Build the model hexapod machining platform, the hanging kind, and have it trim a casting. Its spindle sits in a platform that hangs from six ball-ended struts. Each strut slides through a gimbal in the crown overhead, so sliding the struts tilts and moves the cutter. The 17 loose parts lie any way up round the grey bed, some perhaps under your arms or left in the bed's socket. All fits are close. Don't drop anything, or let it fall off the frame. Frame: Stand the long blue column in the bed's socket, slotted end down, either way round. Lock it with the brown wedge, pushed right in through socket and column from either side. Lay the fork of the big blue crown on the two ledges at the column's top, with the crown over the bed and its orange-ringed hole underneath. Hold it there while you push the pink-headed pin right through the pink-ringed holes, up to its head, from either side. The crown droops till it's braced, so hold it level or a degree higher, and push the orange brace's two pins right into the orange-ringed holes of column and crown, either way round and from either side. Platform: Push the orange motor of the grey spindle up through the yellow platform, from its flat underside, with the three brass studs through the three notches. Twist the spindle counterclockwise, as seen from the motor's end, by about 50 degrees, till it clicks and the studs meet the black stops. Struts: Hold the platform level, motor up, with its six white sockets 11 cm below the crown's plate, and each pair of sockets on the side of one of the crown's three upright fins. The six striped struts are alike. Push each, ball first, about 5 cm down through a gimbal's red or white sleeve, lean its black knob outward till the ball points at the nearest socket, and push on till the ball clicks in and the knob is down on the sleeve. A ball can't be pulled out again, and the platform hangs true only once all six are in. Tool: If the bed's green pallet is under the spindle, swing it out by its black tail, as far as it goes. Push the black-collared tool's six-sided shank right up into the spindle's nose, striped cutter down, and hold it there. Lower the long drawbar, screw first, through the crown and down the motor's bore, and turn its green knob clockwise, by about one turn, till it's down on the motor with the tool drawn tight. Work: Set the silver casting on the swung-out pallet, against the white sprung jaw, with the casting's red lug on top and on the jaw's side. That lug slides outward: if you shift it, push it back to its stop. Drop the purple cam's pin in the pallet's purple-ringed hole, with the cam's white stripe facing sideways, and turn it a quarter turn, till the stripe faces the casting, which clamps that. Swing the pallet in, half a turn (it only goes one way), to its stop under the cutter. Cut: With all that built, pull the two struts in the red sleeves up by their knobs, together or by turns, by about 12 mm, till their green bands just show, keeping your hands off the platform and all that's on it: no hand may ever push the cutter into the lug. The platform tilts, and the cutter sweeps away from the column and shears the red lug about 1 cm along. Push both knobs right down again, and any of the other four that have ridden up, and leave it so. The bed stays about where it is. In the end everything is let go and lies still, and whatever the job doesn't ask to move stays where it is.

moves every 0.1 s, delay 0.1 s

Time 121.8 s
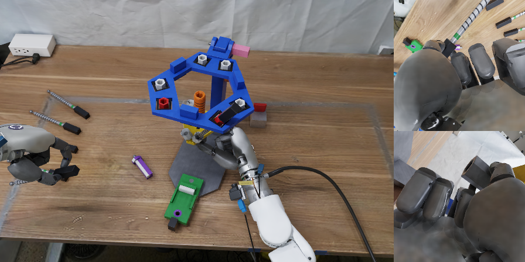C554 R502676377405499531469500405032e572665249 L432659340521597493508506600014e385628229

L528435515499502485490
L531437515499504484490
L533440515498505484490
L534442515497506483490e488473535
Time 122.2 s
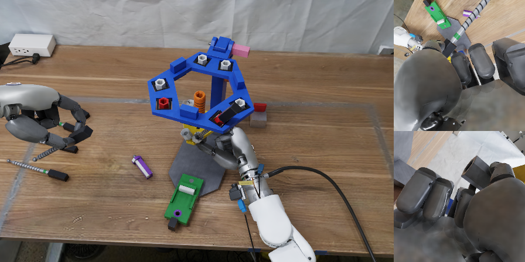C554 R502676377405499531469500405032e572665249 L445634344544589487514507599014e381624242

L535442516498507483490e490470535
L534444516497506484490
L537448516496507484490
L538452517496509484490
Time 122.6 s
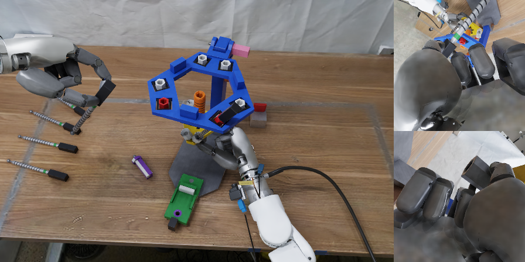C554 R502676377405499531469500405032e572665249 L461610349563574477526507596014e378613255

L536465516497509487490e503486541
L533476516497508490490e509509546
L538476512496511488490
L539474511497512488490
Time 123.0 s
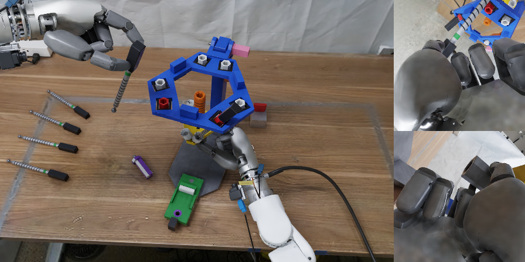C554 R502676377405499531469500405032e572665249 L475597354572560465540507592014e381609272

L550475515495514486490
L560474518494516485490
L568486519493518486490
L569496520493518488490
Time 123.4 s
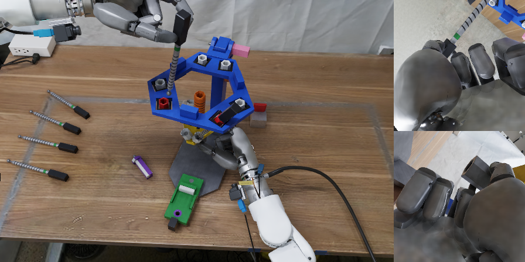C554 R502676377405499531469500405032e572665249 L499587360572540443561503579014e398618297

L560505517494515491490
L549507515495512493490
L532510512497508496490
L521514509498505497490
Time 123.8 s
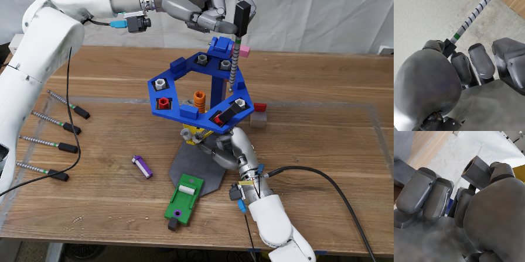C554 R502676377405499531469500405032e572665249 L518589364565529430573501568014e416621311

L509512505
L503510502
L500506501e496497500
L500504500e495496500
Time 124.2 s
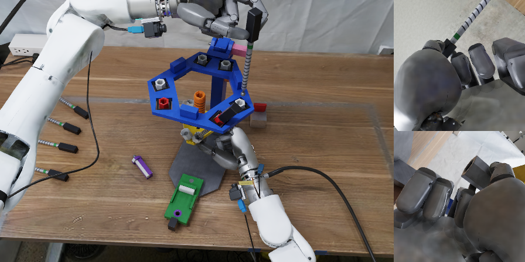C554 R502676377405499531469500405032e572665249 L521593366563527427576500565014e422621314

L500503501
hold
hold
hold
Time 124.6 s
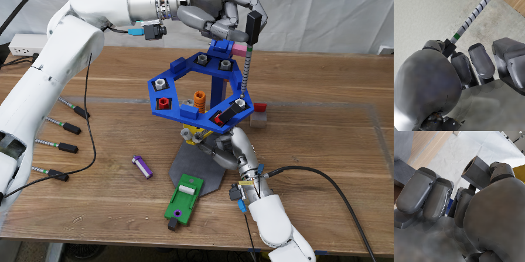C554 R502676377405499531469500405032e572665249 L521594366563527427575500566014e421620314

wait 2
L500502499500501501490
L499504498500503501490
L499504498500503501490
L500504500
L500502500500501500490
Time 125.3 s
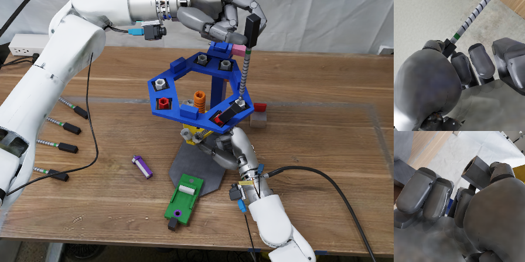C554 R502676377405499531469500405032e572665249 L521595366561528426577501563014e421620314

L500502499
L500504499e497494502
L500506500e496494501
L501510501
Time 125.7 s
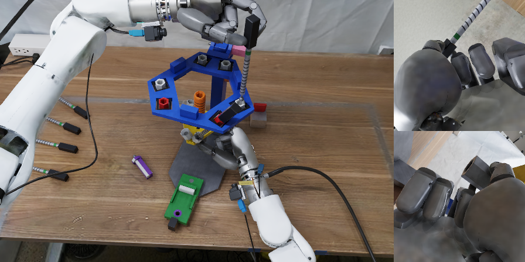C554 R502676377405499531469500405032e572665249 L521595365560527425578500563014e421619315

L501509500
L500508500
L500509501
L500509500
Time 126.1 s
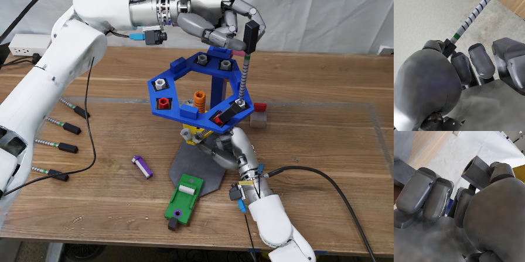C554 R502676377405499531469500405032e572665249 L521598366560528425578501563014e421619314

L500507500
L500506500e498496501
L501505500e497495501
L501504500
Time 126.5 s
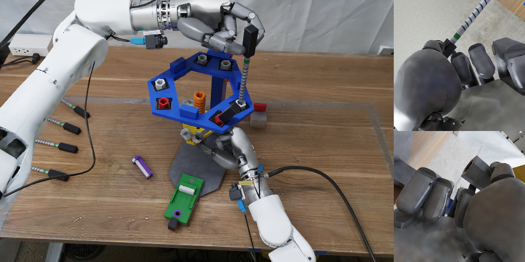C554 R502676377405499531469500405032e572665249 L521600365560527425578500563014e420619314

L500502500
hold
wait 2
L500509500
L500517500
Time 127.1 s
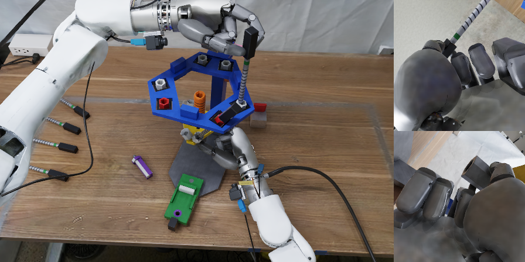C554 R502676377405499531469500405032e572665249 L521601365560528425578500563014e420619314

L501523500500500502490
L502524498501501502490
L504519495505501504490
L506519492507500507490
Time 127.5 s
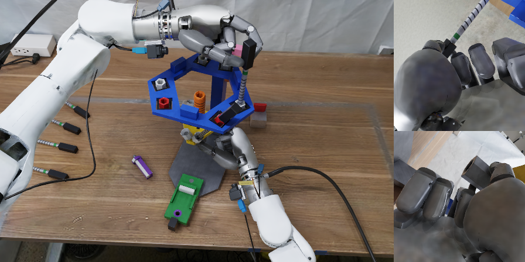C554 R502676377405499531469500405032e572665249 L521608365559531426578500562014e420620314

L506514491509500507490
L506513490510500507490
L506513492510500508490e490490500
L505513492510501508490e491489501
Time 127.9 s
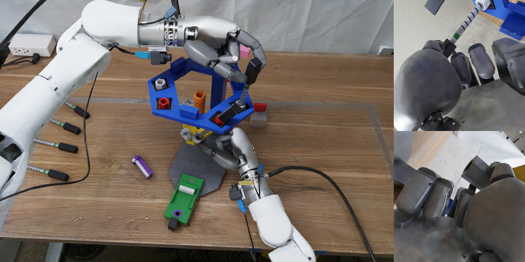C554 R502676377405499531469500405032e572665249 L523614362556545431578500563014e418619313

L505514493511501508490
L504514494510501508490
L502514495509500507490
L502514497509500507490
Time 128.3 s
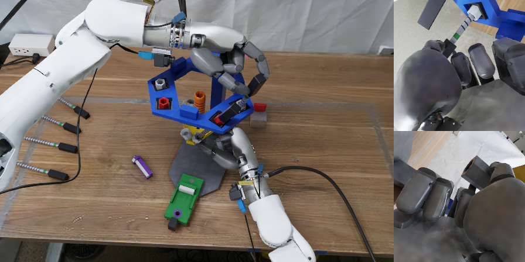C554 R502676377405499531469500405032e572665249 L525620360550561438578499563014e415616313

L500512499506500505490
L500508500503501502490
L499506501
L500505501
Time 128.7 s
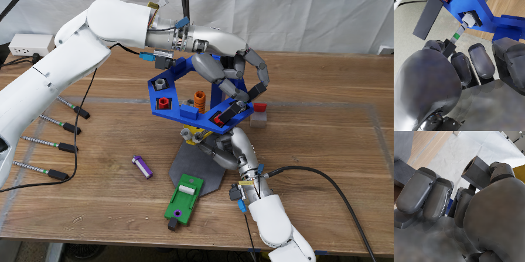C554 R502676377405499531469500405032e572665249 L525624360547568443578498562014e414615313

L500503500
L500502500
L500502500
L500502500
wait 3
L499503500502499500490
L499506500503499500490
L498506500503499500490
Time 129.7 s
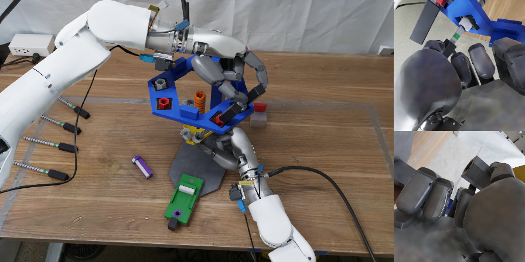C554 R502676377405499531469500405031e572665249 L525626361547569445578498563014e414616313

L498505500503499499490
L498505501
L498505501
L498506502
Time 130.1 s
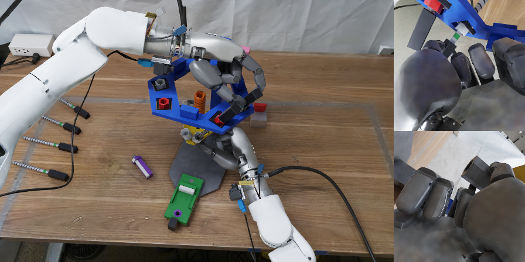C554 R502676377405499531469500405031e572665249 L524627361548570447577495564014e413617312

L498506503
L498507503
L498507503
L498507503
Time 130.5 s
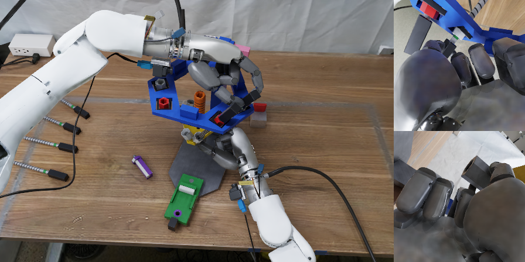C554 R502676377405499531469500405031e572665249 L523630362548570447577495563014e414618312

L498508503
L498507503
L498507503
L498508503
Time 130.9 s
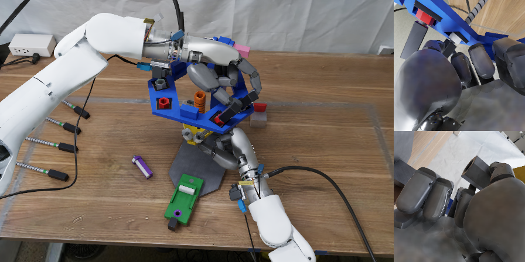C554 R502676377405499531469500405031e572665249 L523631363548570447577494563014e414618312

L498509502
L497508502
L497508502
L497508502
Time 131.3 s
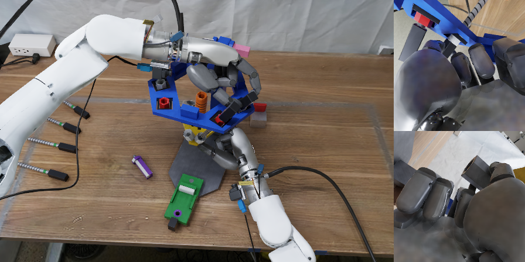C554 R502676377405500531469500405031e572665249 L523632363549570447577493563014e415619312

L497508502
L498507502
L498507502
L497507502
L497507502
L497507502
L497507502
L497507502499499502518
L497507502499499502518
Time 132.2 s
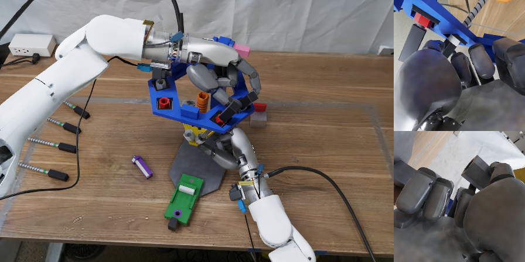C554 R502676377405500531469500405031e572665249 L523632363549570447577493563014e415619312

L497507502499499502515
R500503500
R500503501
R500503500
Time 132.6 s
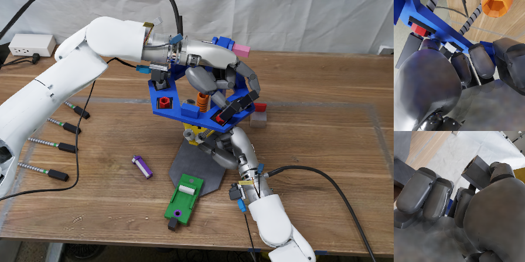C554 R502675377405499531469501405031e572665249 L522634364548570447577495564027e415619312

R500502500
L496490504
L492481508
L477470511503498504500
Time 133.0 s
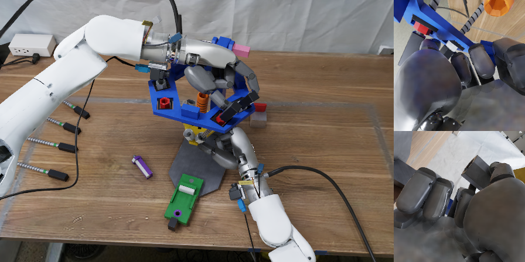C554 R502676377405499531469500405031e572665249 L520632365547570446577496563027e413616312

L463464509506496508500
L449459505509494513511
L444459500510494515511
L439468497512493518506
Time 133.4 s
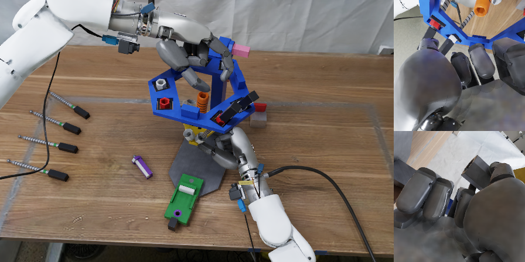C554 R502676377405499531469500405031e572665249 L505621367540579454573502568034e404608309

L436479497513491520500
L435494497514490521500
L437504496514491521500
L441519495513492521500
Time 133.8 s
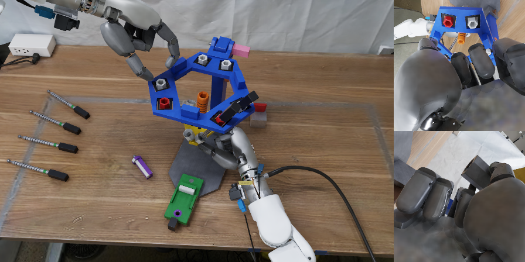C554 R502676377405499531469500405031e572665249 L478616367520594474562508578037e390596297

L444528495513492521500
L451540494511493520500
L456548493510494519500
L460552492509494518500
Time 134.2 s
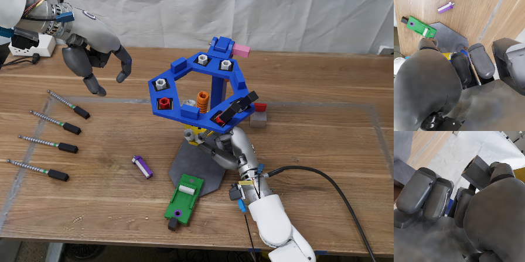C554 R502676377405499531469500405031e572665249 L455628368493600494549509587037e381592282

L461554492508494517500
L472545492505497513500
L481537491503498509500
L484533495504498508500
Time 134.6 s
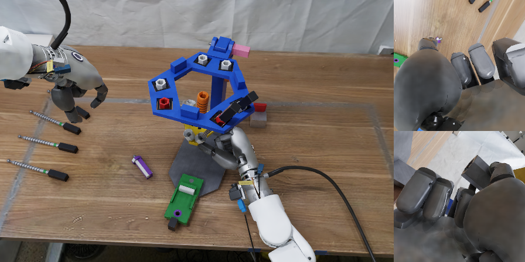C554 R502676377405499531469500405031e572665249 L440646367472596504540508591037e377591269

L482535496505498509500
L481543494504498509500
L481547494504499509500
L476555493505498512500
